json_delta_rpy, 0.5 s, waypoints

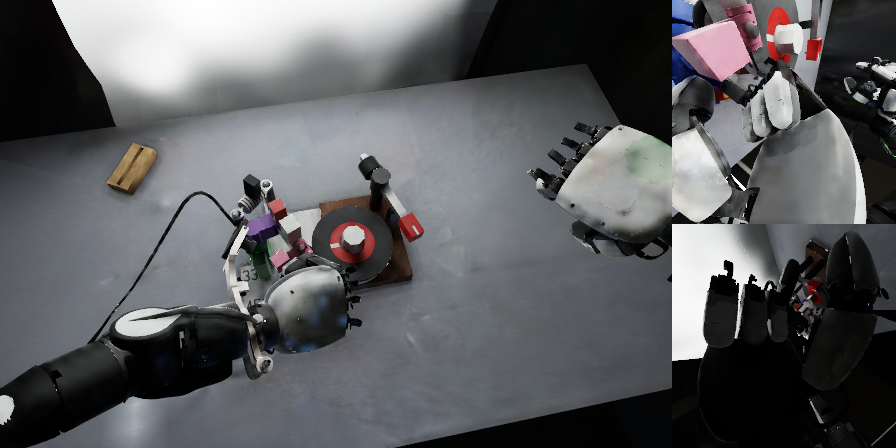R 413 -287 189, 11 30 -95, -79 -55 -27, 34, tips 43 104 69, 46 44 74, 27 74 5, 40 74 -9, 51 73 -27. L 397 38 58, 0 -1 -100, 1 -100 1, 9, tips 36 -90 67, 34 -54 67, 12 -75 5, 24 -77 -10, 38 -77 -26. Camera 224 18 640, 42 -7 -90, -16 -99 0

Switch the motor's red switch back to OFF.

{"right": {"position": {"x": 0.0, "y": 0.0, "z": -0.1}, "rotation": {"roll": -0.1, "pitch": 0.1, "yaw": 0.0}, "grip": 0.41, "thumb": {"thumb_x": 0.0, "thumb_y": -0.4, "thumb_z": 0.0}, "index": {"index_x": 0.0, "index_y": 0.2, "index_z": -0.1}}, "left": {"position": {"x": -2.2, "y": 7.3, "z": -3.0}, "rotation": {"roll": 0.7, "pitch": 0.6, "yaw": 0.6}, "grip": 0.06, "thumb": {"thumb_x": 0.0, "thumb_y": -0.2, "thumb_z": 0.1}, "index": {"index_x": -0.1, "index_y": -0.6, "index_z": -0.3}, "little": {"little_x": -0.1, "little_y": 0.0, "little_z": -0.1}}}
